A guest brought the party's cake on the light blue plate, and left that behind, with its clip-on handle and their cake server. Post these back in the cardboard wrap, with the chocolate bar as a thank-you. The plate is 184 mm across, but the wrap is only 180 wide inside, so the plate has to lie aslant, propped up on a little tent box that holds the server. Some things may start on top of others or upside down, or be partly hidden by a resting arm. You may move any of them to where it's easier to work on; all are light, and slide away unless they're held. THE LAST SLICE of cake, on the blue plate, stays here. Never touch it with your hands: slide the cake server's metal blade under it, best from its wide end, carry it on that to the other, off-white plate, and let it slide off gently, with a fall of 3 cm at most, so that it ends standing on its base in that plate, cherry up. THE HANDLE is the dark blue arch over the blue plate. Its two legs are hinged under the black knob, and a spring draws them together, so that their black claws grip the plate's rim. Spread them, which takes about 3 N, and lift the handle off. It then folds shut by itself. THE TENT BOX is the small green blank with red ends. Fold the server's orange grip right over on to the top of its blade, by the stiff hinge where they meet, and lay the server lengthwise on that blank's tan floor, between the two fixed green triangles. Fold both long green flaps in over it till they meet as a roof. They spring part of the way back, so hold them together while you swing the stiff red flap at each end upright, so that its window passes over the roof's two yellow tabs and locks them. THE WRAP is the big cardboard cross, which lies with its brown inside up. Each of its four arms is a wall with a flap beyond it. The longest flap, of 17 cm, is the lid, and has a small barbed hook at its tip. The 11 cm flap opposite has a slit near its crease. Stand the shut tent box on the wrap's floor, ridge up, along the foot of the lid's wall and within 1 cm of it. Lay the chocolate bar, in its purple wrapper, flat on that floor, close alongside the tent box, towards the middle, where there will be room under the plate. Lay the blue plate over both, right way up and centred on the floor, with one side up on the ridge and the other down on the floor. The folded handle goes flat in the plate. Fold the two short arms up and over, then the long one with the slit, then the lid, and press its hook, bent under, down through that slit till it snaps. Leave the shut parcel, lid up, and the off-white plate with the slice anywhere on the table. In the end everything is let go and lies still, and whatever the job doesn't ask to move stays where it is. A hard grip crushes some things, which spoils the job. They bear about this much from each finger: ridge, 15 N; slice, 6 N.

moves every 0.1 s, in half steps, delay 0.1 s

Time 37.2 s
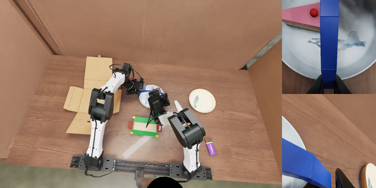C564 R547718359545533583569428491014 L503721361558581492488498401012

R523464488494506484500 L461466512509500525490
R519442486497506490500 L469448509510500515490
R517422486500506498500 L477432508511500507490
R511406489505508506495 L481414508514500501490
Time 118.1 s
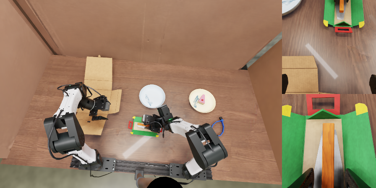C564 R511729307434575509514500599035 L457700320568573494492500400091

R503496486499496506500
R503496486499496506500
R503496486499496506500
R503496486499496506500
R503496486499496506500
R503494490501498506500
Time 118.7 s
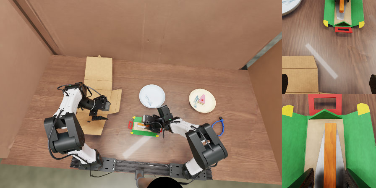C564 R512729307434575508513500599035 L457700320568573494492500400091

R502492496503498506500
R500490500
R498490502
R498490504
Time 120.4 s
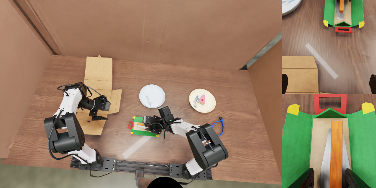C564 R512729305432573507512501599035 L457700320568573494492500400091

R497476508
R497488508
R497494510
R497496510502500502484
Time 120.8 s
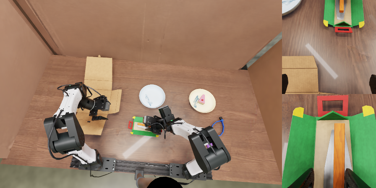C564 R512727304432573507512501599035 L457700320568573494492500400091

R497498510502500502484
R495496509502500502473
R497498508502500500480
R497498506500500500490
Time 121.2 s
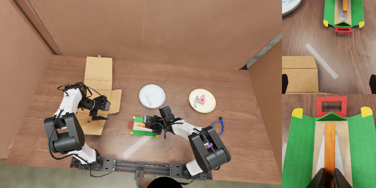C564 R512727305432573508512501599011 L457700320568573494492500400091

R497498506500500500490
R497498506500500500490
R497498508
R497498506
R497498506
R497498506
R497498508
R497498506
R497498508
R497498508
R497498506
R497498508
R497498508
R497498508
R497498508
R497498506
R499500506
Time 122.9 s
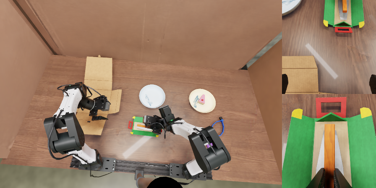C564 R512726305432573508512501599011 L457700320568573494492500400091

hold
hold
hold
hold
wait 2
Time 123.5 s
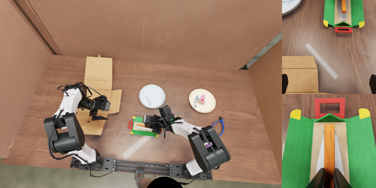C564 R512726306432573508512501599011 L457700320568573494492500400091

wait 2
R500502500500500498490 L506502499
R498502500500500496490 L512506497
R498506500501500490490 L527516493500502498500
R498510500500500482490 L541522486497502494500
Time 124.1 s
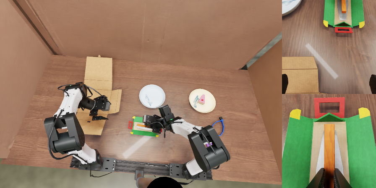C564 R512726306432573507512501599011 L458701320568573494491500400091

R500514502500502478490 L548522481497500492500
R500518500502502478490 L546518481497498492500
R502520500500502478490 L541512484497498494500
R504518500500502482490 L527500489
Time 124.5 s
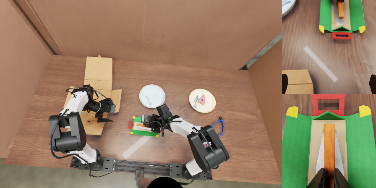C564 R512727306438578506511501599011 L465706318569572491489499401091

R504516500500504484490 L521498492
R504514498501504486490 L519498492
R502514498501504486490 L521500490500498496500
R504514498499504486490 L521500490
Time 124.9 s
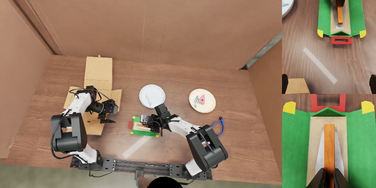C564 R512728306442581506511500599011 L468708318570571491489499401091

R504514498499504486490 L519500492
R504514498499504486490 L519500492
R502514498499504486490 L519498492502498496500
R502514498499504488490 L513496493
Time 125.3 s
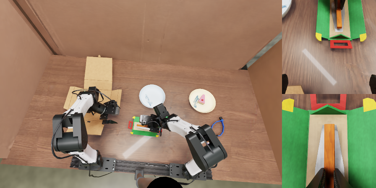C564 R512729306445583506511500599011 L471709317571570491489498401091

R504512498499504490490 L509492493
R504510498499504492490 L506490495
R504510498499504492490 L506490497
R504510496499504492490 L506490497
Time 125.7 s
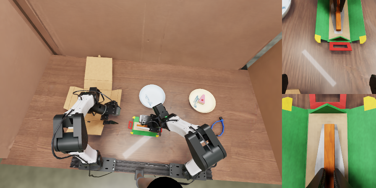C564 R511729306446584506511500599011 L471710316571570491489498401091

R504510496499504492490 L506492495
R504510496499504492490 L506492495
R504510496499504492490 L504492496
R504510496499504492490 L504490498
R504508496499502494490 L504490498
R504508496 L504490498
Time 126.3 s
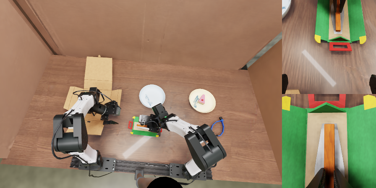C564 R511729306448585506512500599011 L471710316571569491489498401091

R504508496 L504490498
R504506496 L504490498
R504506496 L504492498
R504506496 L504498498
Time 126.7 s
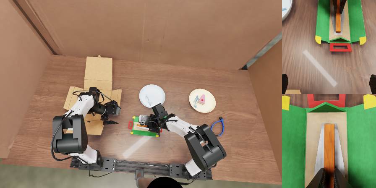C564 R511729307448585507512500599011 L472709316572569492489499401091

R504506496
R504506496
R504506496
R504506496
R504506496 L508500499494500499500
R504506496 L516500498490500499500
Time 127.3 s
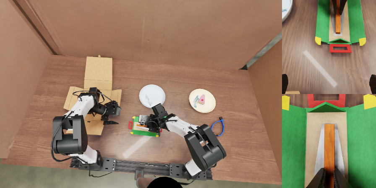C564 R511729307448585507512500599011 L472709316572569492489499401091

R504506496 L534502501476500498500
R504506496 L549502505464498498500
R504506496 L559506508453496497500
R504506496 L561508510449494497500
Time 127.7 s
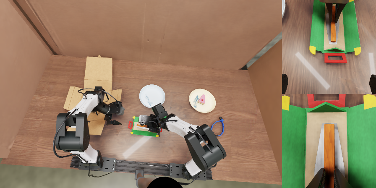C564 R511729307448585507512500599011 L478708315572567483487488402091

R504506496 L563516510454494499500
R504506496 L566522511460492498500
R504506496 L567536507474494499500
R504506496 L567548507484494500500
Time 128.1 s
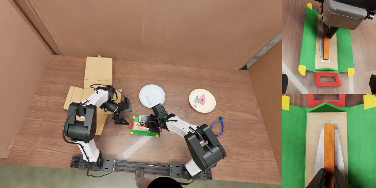C564 R511729307448585507512500599011 L489711314573561469487468406091

R504506496 L553554503488494501500
R504506496 L533562489482494502500
R504506496 L512568483480494504500
R504506496 L502568484482496504500
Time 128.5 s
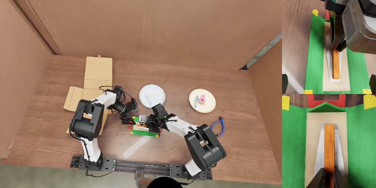C564 R511729307448585507512500599011 L498718316574560470488468406091

R504506496 L496554476486496503500
R504506496 L495540466488498503500
R504506496 L493518454490500503500
R504506496 L495502452492500503500
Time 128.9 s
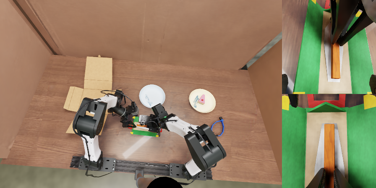C564 R511729307448585507512500599011 L498724312574559468490463408091

R504506496 L495488454
R504506496 L495482450
R504506496 L496490460512500499500
R504506496 L498498476526500497500
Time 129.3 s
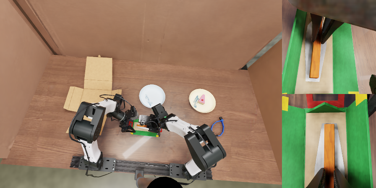C564 R511729306448585506512500599011 L497723305574560469490465407091

R504506498 L498500482536500496500
R504506498 L499500486540500496500
R504506498 L497506490540500498500
R506506497 L495510492540498502500
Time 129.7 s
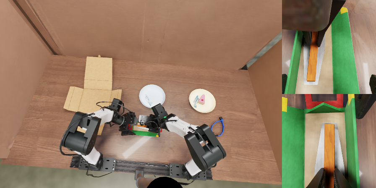C564 R511729306448585506512500599011 L497722303577561484488488401091

R504506498 L493516493540498502500
R504506498 L491518493541496504500
R506506497 L489522495541496504500
R506506497 L490522497541496504500
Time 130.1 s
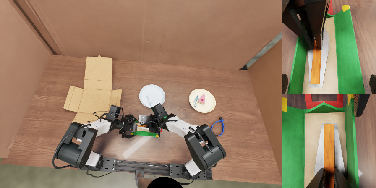C564 R511729306448585506512500599011 L498723302580560501488516402091

R504506498 L490522505533496505500
R504506498 L491520511527494505500
R506506497 L493510531517496506500
R506506497 L494508537505496508500
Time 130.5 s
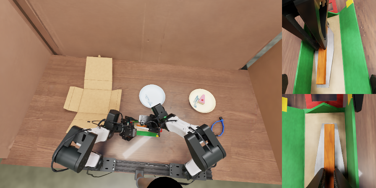C564 R511729306448585506512500599011 L498724302581557513490536407091

R506506497 L494506537501496508500
R506506497 L497500547505496508500
R506506497 L497496553507496505500
R504506498 L498494557507496505500
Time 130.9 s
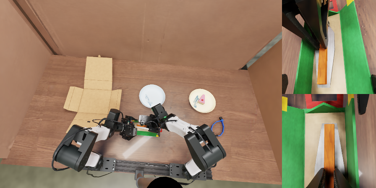C564 R511729306448585506512500599011 L498724304581558512489534407091

R504506498 L495494553507496505500
R504506498 L495498549507496505500
R504506498 L493500547507496505500
R506506497 L493500545507496505500
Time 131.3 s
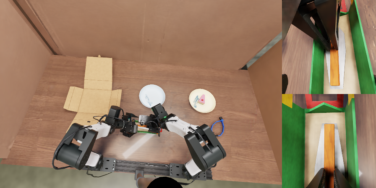C564 R511729306448585507512499599011 L499722307580558512489535407091

R504506498 L493500545506496503500
R504506496 L493500545506496503500
R506506495 L493500547509496505500
R506506495 L493500545509496505500
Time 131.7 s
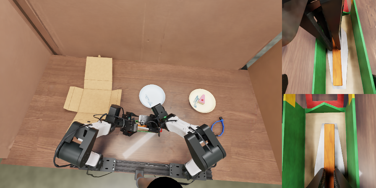C564 R511729306448585507512499599011 L499722308581558511488534407091

R504506496 L492500543509494505500
R504506496 L492500541509494505500
R506506495 L492500541509494505500
R504506496 L492500541509494505500
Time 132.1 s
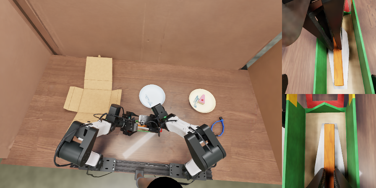C564 R511729307448585507512499599011 L499722309581558511488534407091

R504506496 L492500541509494505500
R506506495 L492500541509494505500
R504506496 L492500541509494505500
R504506496 L493500533509494505500
R506506495 L494502521507496505500
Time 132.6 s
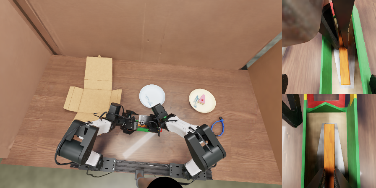C564 R511729307448585507512499599011 L499722312580558512489535407091

R505506493 L495504511
R505506493 L495504511
R505506493 L495504509
R505506493 L495504509
